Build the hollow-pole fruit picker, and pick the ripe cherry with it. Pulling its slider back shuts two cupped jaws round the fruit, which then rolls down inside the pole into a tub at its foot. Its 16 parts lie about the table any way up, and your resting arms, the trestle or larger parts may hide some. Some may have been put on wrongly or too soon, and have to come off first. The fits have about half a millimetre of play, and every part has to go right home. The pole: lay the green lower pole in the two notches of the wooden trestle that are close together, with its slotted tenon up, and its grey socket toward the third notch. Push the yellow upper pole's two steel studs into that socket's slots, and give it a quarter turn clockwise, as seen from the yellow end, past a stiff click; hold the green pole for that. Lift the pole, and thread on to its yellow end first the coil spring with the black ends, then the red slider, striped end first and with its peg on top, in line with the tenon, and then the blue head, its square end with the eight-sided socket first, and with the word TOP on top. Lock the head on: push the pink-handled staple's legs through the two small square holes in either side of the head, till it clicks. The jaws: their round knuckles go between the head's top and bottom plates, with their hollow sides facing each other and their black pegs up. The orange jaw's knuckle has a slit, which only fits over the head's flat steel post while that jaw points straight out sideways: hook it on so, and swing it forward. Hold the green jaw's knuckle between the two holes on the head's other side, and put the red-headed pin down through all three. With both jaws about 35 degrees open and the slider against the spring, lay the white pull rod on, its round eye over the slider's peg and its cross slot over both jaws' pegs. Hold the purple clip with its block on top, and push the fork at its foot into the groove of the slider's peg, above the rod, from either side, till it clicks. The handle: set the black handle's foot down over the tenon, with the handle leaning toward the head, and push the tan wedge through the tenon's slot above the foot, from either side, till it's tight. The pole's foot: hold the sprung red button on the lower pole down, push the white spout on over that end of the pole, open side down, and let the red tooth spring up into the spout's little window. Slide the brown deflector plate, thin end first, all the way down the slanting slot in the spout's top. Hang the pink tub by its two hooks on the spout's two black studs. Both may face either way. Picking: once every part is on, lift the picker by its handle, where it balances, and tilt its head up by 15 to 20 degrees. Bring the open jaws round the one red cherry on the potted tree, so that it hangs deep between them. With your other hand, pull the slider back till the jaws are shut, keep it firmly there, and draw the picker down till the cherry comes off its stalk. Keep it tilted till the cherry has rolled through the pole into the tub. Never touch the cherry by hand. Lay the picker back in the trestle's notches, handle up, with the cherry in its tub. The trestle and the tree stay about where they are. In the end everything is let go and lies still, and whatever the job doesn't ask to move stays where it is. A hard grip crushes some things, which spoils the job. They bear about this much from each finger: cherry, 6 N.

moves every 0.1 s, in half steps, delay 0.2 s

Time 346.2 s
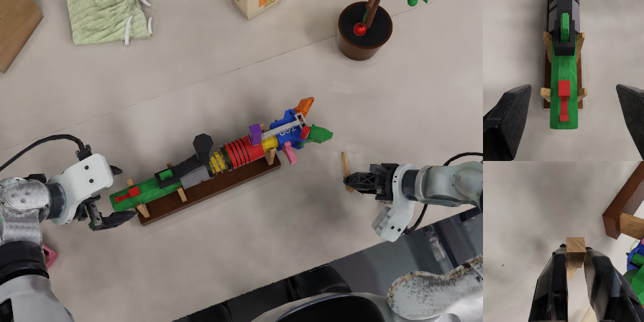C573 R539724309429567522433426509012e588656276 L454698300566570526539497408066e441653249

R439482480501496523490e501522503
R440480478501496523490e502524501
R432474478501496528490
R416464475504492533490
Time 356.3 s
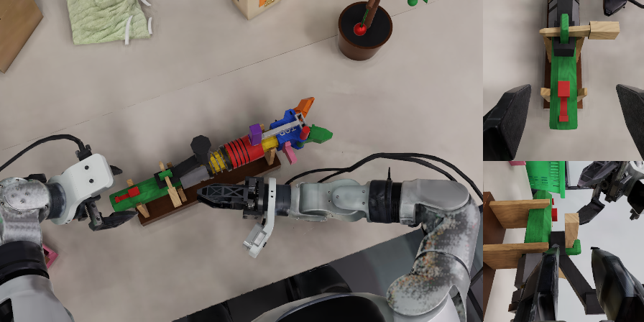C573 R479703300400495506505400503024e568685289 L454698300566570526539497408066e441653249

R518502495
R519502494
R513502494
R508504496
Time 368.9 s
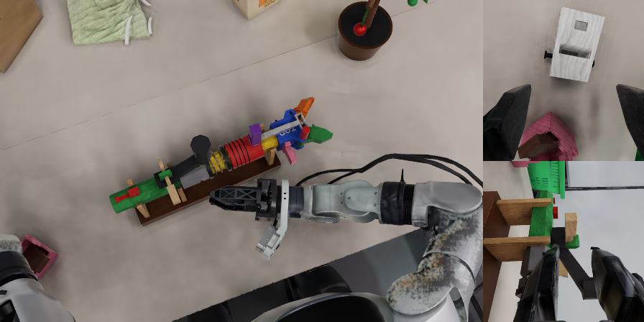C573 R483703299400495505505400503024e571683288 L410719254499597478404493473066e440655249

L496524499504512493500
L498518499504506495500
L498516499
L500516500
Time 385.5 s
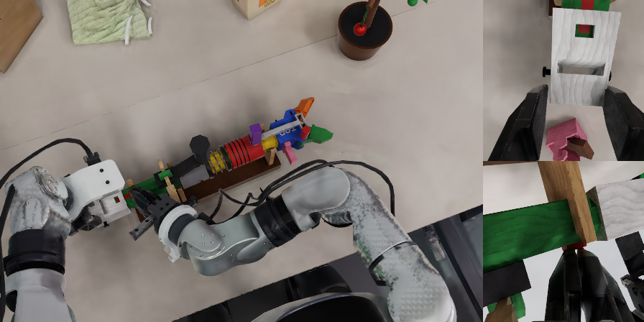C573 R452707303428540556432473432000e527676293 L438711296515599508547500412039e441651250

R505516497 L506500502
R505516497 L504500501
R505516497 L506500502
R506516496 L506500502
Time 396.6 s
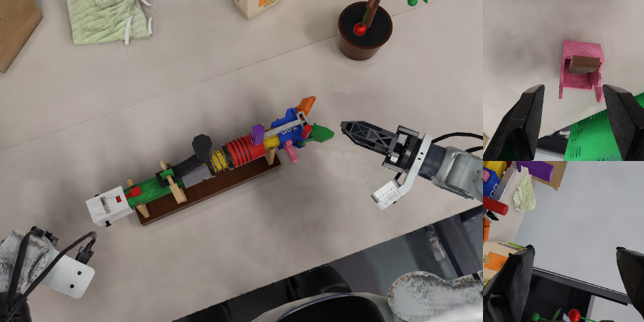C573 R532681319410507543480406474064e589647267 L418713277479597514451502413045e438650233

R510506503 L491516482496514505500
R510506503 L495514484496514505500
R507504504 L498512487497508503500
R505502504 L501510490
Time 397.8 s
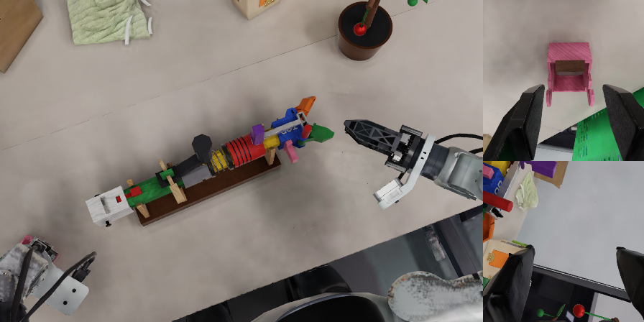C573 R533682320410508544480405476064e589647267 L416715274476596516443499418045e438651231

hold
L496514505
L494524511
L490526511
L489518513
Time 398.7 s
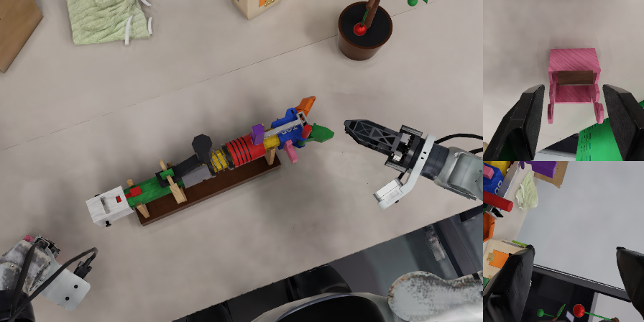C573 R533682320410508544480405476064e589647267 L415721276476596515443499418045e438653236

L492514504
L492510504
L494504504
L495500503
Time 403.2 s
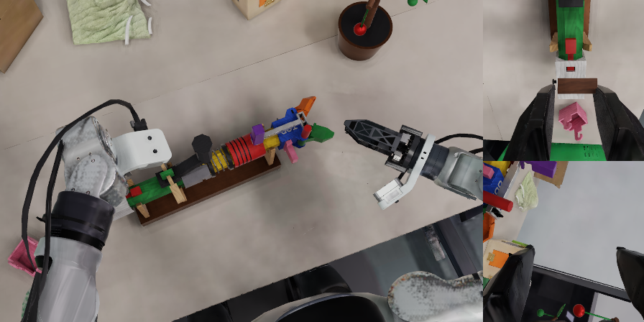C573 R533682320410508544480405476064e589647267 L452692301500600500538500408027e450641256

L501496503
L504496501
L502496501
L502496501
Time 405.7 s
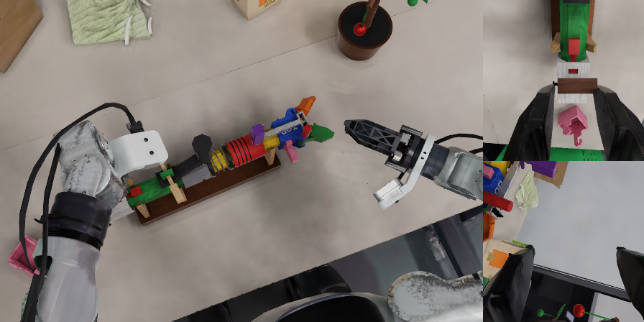C573 R533682320410508544480405476064e589647267 L451695301500600501539501408028e449641256

L492518493
L492516493
L491516495
L489518494
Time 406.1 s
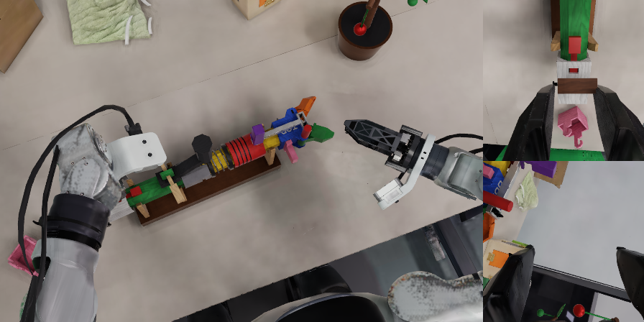C573 R533682320410508544480405476064e589647267 L450696301501600501540501408028e449642256

L492516493
L492516493
L492518493
L492516493
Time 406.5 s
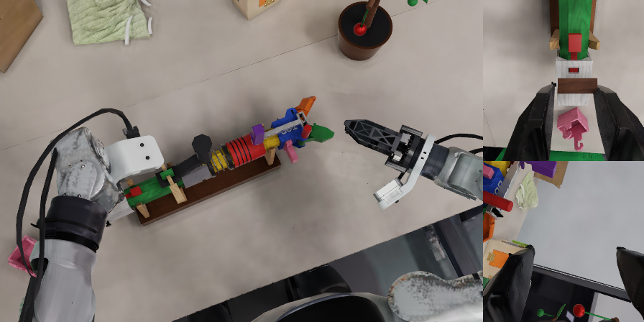C573 R533682320410508544480405476064e589647267 L449698301501600501540501408028e448642256

L492516493
L489518494
L489518494
L490518492
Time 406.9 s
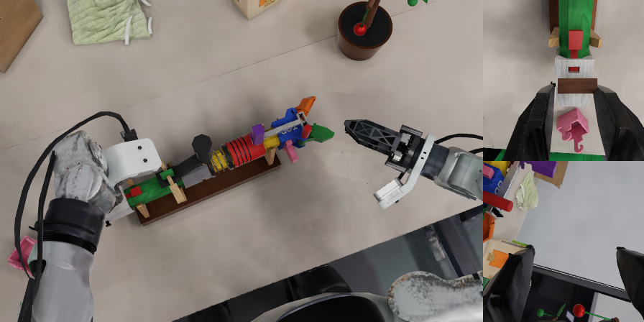C573 R533682320410508544480405476064e589647267 L448700300501600501540501408028e447643255

L488518492
L490518492
L494512494
L495508496
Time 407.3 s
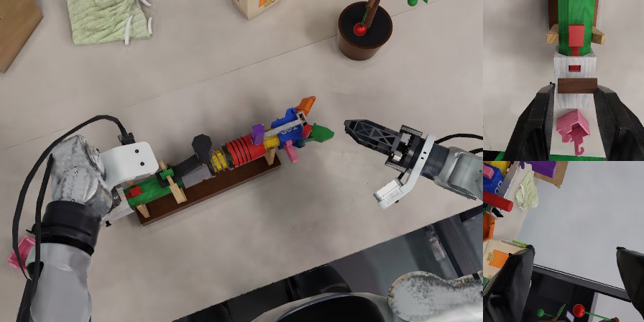C573 R533682320410508544480405476064e589647267 L447702299502600501540500408028e447644255

L495508496
L495508496
L495508496
L495508496
L500500500500500500500
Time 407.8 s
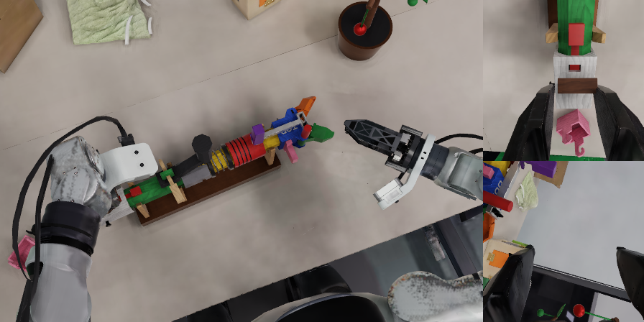C573 R533682320410508544480405476064e589647267 L447702299501600501539501408028e447644255

L500500500
hold
hold
L500500500500500500540
L500500500500500500540
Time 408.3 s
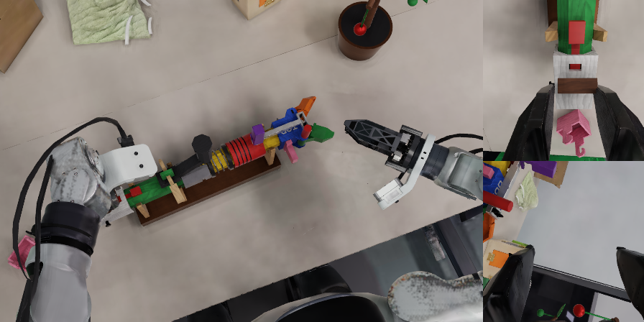C573 R533682320410508544480405476064e589647267 L446703299501600501539501408028e447645255

L500498500500500500528
L501498503500500500509
L501498503
hold
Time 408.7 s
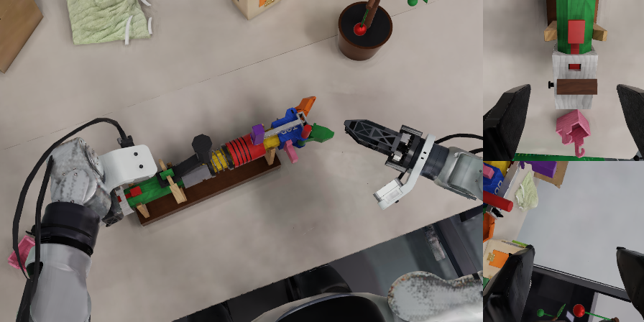C573 R533682320410508544480405476064e589647267 L446703299501600501539500408068e447645255

hold
hold
L480488491501510503500
L456478481500518506500
L443486475501532511500
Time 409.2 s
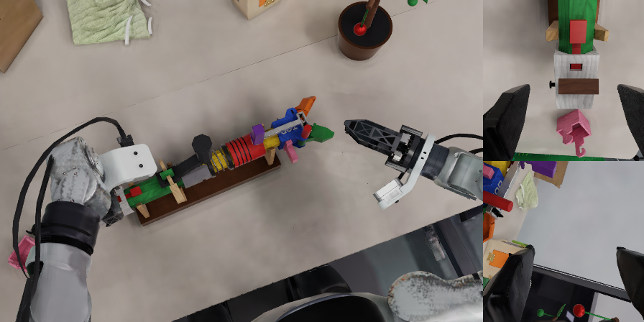C573 R533682320410508544480405476064e589647267 L446703299501600501538501408068e446645254

L445500476499540515500
L449508475499544515500
L450512473498544514500
L450514473498544514500
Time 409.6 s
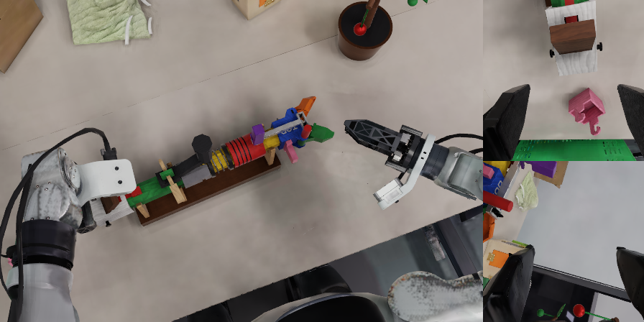C573 R533682320410508544480405476064e589647267 L436701295495600503518504402068e443645249

L451514476499544515500
L451512476499544515500
L449512475500544513500
L448516473498544512500
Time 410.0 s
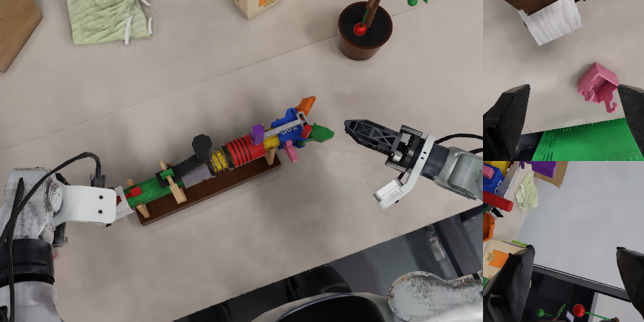C573 R533682320410508544480405476064e589647267 L427703290487599505493504400068e441647245

L444520471498544512500
L464516480499530510500
L466514481498526508500
L468516481498524508500
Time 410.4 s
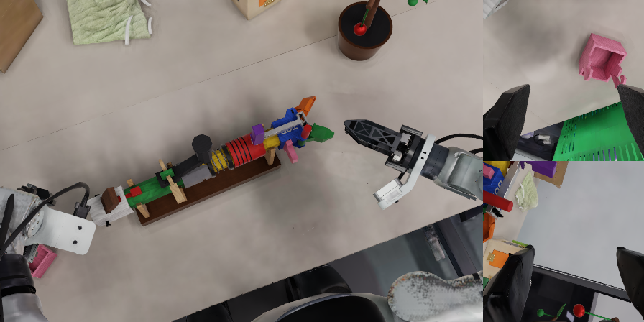C573 R533682320410508544480405476064e589647267 L418705286481598509468503405068e440648244

L465516478498524508500
L478510484499516504500
L482510486499514504500
L482510486499512504500
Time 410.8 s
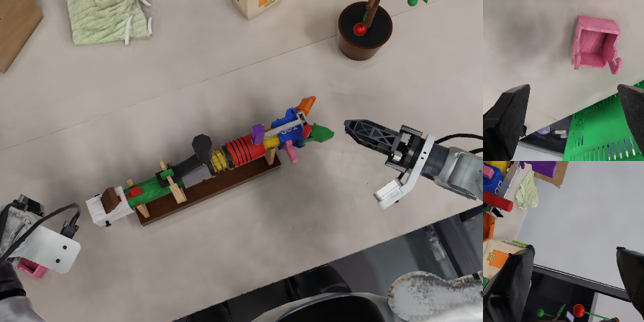C573 R533682320410508544480405476064e589647267 L413707283479597512455502411068e440649243

L483512488499514504500
L483510488497510503500
L485510489497510503500
L485508489499510502500
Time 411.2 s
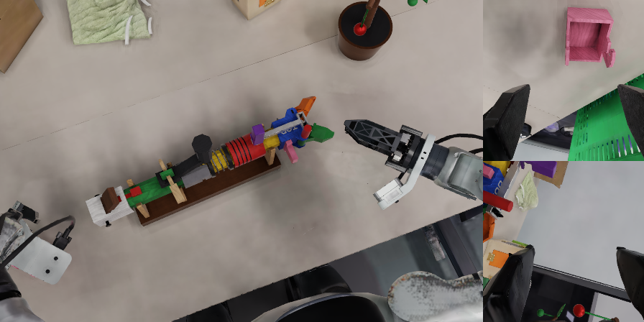C573 R533682320410508544480405476064e589647267 L410708282478596514449501414068e440650243

L487510489499512502500
L489508490497506501500
L494506492
L497504495
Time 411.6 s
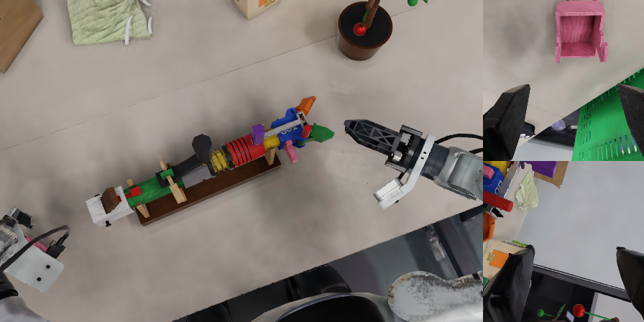C573 R533682320410508544480405476064e589647267 L408709281477596516444500417068e440651244

L501504496
L501504496
L501504496
L499504496
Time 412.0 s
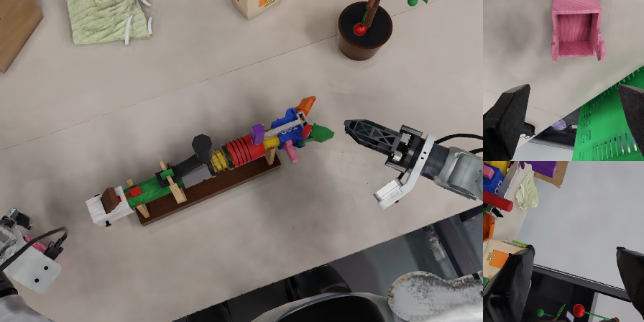C573 R533682320410508544480405476064e589647267 L408709281477596515443499418068e440651244

L499504496
L499502496
hold
hold
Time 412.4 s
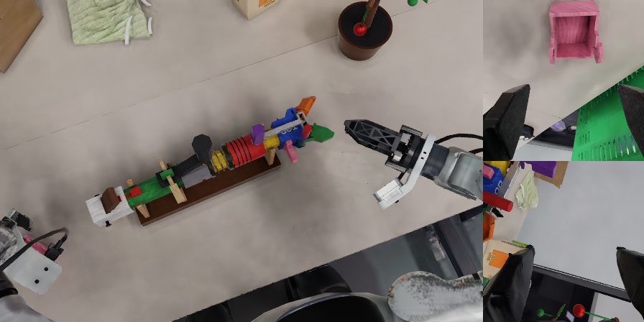C573 R533682320410508544480405476064e589647267 L408710280477596514443499418068e440651244

hold
hold
L495512503
L492524504502498501500
L487528502
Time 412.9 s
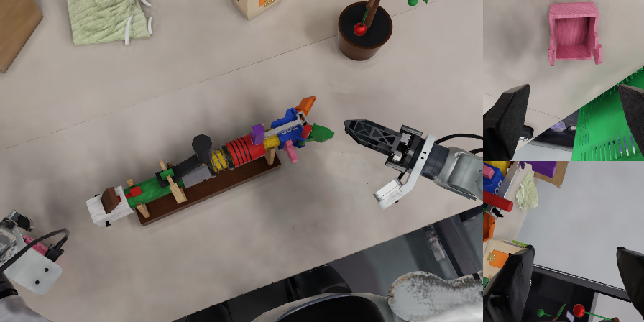C573 R533682320410508544480405476064e589647267 L408710280478596515444499417068e440651245

L490522505501496503500
L491518503
L492514504
L492514504
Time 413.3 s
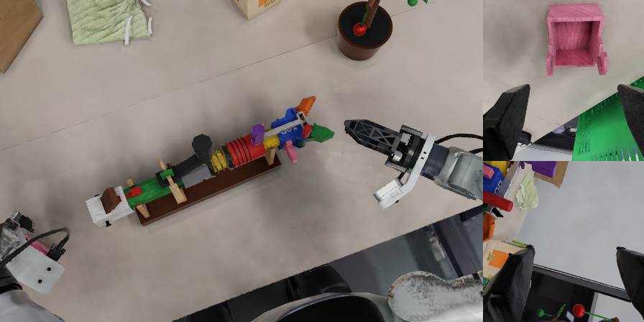C573 R533682320410508544480405476064e589647267 L406715280477596514445498417068e440654246

L492514504
L491514501
L494508500
L494504500
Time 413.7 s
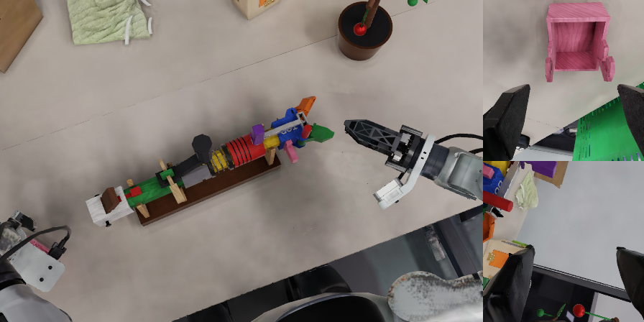C573 R533682320410508544480405476064e589647267 L406718282477596514445499417068e440655248

L494500498
L495500496
L497500497
hold
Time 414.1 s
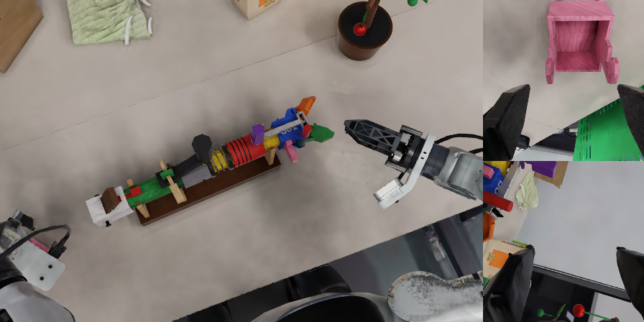C573 R533682320410508544480405476064e589647267 L406718282477596515445500416068e440656249

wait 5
L501502496500500500494
L501502496502500501494
L503502497503500499489
L501498503502500501489
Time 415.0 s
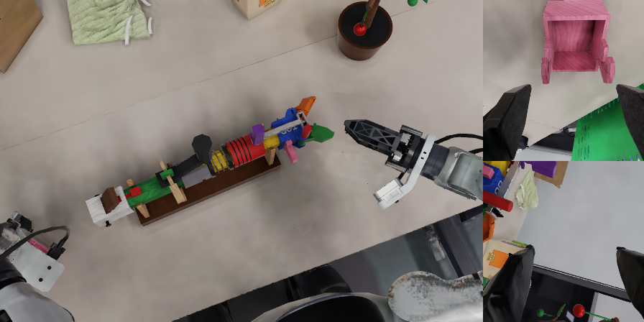C573 R533682320410508544480405476064e589647267 L405719281477596515445499416063e440656248

L501496504502500501489
L501498504502500501489
L501498504502500501489
L501498503500500500489
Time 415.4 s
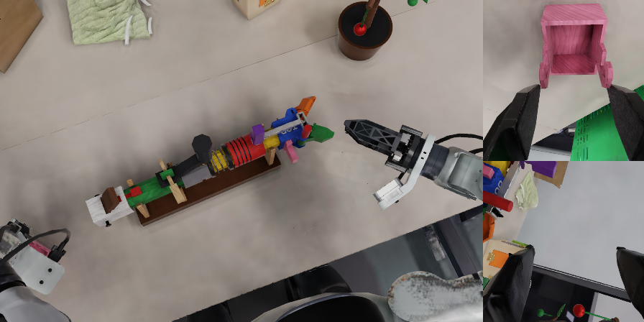C573 R533682320410508544480405476064e589647267 L405719281476596515445500416048e440656247

L501498503500500500494
L517482507499492496494
L532468512499484491494
L546472521499472485504
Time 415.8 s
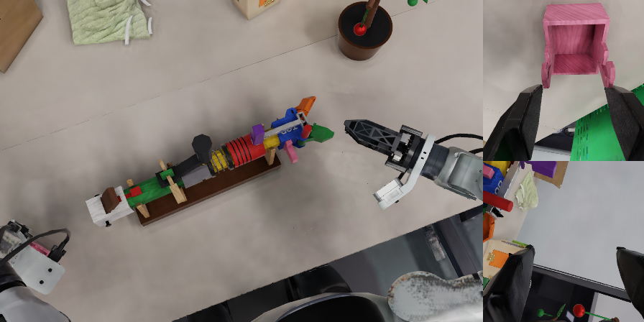C573 R533682320410508544480405476064e589647267 L405718280475596513447498415048e440655247

L548484522495466482500
L544492525496460480500
L542492526498460480500
L536496520500458481500
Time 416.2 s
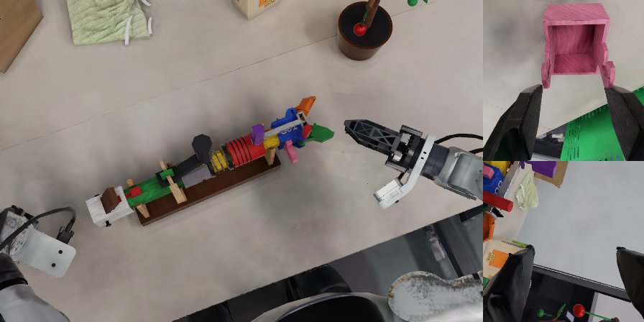C573 R533682320410508544480405476064e589647267 L412714284481598507463499407048e440654248

L534498517499458483500
L535504516499458483500
L535506516499458483500
L532508512501458485500
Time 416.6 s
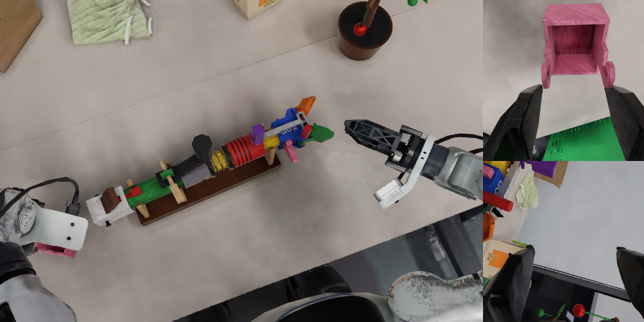C573 R533682320410508544480405476064e589647267 L418713287488599502487500401048e441654250

L532510510501458485500
L535508509500458487500
L534504511501460492500
L528502511502472494500
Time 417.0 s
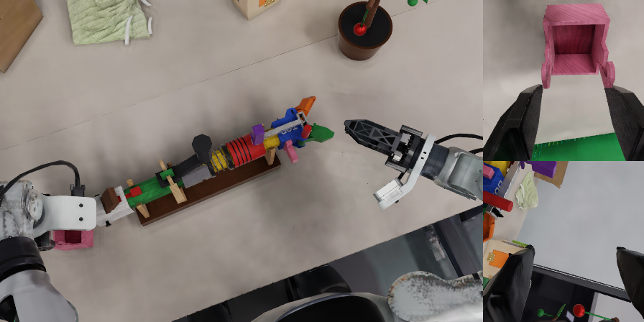C573 R533682320410508544480405476064e589647267 L422714289495600499513500401048e441654250

L525502508501480498500
L521500507501484498500
L522500509500484500500
L521500507500486500500
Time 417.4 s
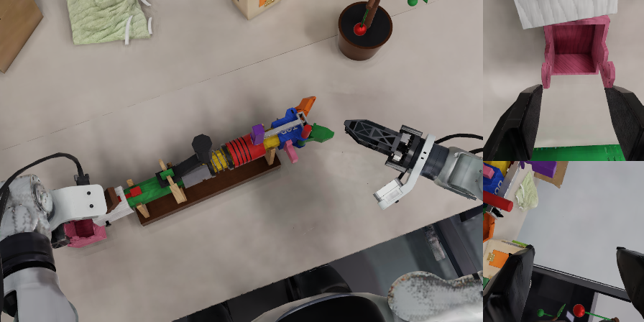C573 R533682320410508544480405476064e589647267 L426714290497600498527499404048e441653251

L520500509500486500500e500502500
L520500509500488500500e500504500
L514498509502492501500
L507496504
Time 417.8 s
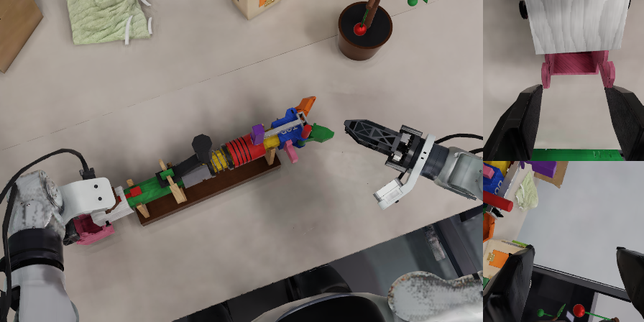C573 R533682320410508544480405476064e589647267 L429715291497600498536499407048e442652251

L505498504
L503498505
L503498505
L503498505
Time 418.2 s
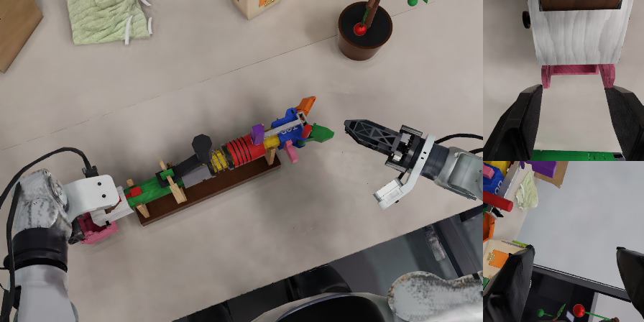C573 R533682320410508544480405476064e589647267 L430715291497600498538499408048e442653251

L503498503
hold
hold
hold
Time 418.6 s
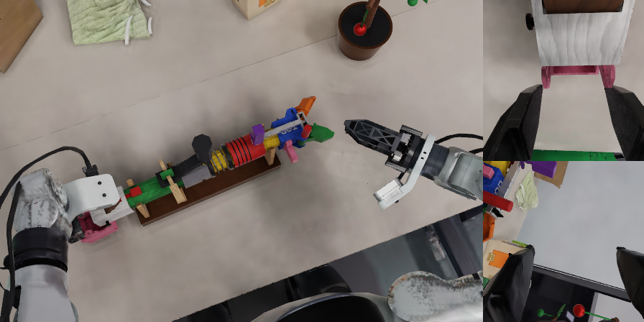C573 R533682320410508544480405476064e589647267 L430715292497600498538499407048e442653251

hold
L503494503497500510500
L507488504493500517500
L510488503491500522500
L506490500489498522500
